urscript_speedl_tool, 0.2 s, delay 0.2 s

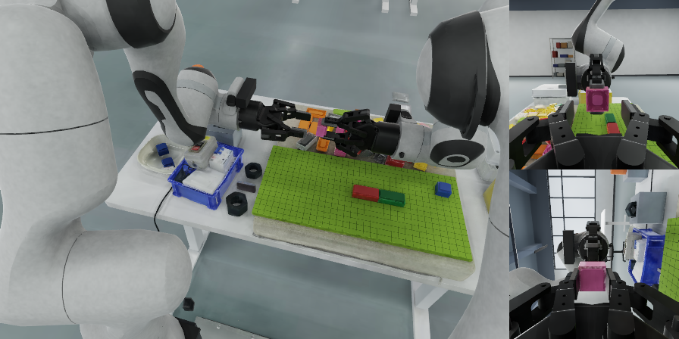R 178 514 604, -97 0 26, 0 100 0, 30. L 118 514 620, 96 0 -27, -27 0 -96, 56. Camera 679, 0 74 68, 100 0 0

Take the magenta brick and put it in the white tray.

speedl(in_tool([0.000, 0.000, 0.000, 0.00, 0.00, 0.00]), a=5) # right
rq_move(255) # right
speedl(in_tool([-0.003, 0.001, 0.045, 0.00, 0.00, 0.00]), a=5) # left
rq_move(88) # left
